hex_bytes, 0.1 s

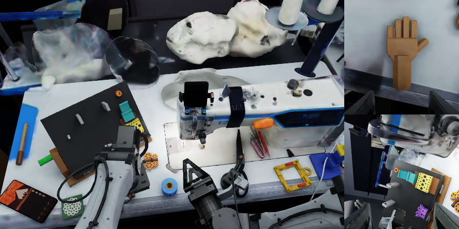R 46 644 294, -38 3 93, 25 97 7, 61. L -120 755 287, -8 99 15, 93 2 37, 51. Camera 820, 0 81 58, 100 0 0

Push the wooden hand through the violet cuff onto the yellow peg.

8008008008008008005E97FD80680A8008008007DD
